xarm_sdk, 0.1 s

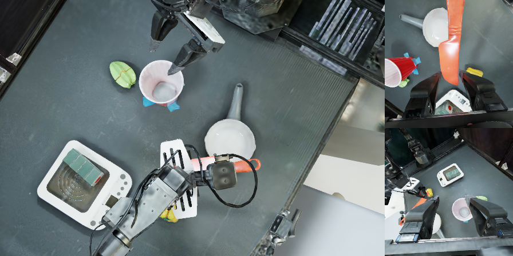R 67 -144 285, 21 83 -51, 89 -38 -26, 56. L -69 7 139, -5 -31 -95, -65 73 -20, 38. Camera -118 66 1156, 8 -14 -99, -86 -50 0
right.set_servo_cartesian([66.7, -143.9, 284.6, -153.3, -54.9, 44.4])
right.set_gripper_position(754)
left.set_servo_cartesian([-69.5, 7.2, 139.3, -168.0, -13.8, -141.3])
left.set_gripper_position(508)

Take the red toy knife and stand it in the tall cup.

right.set_servo_cartesian([48.7, -135.4, 309.4, -155.1, -55.1, 51.3])
right.set_gripper_position(741)
left.set_servo_cartesian([-56.0, 16.8, 154.9, -165.4, -20.9, -133.7])
left.set_gripper_position(0)
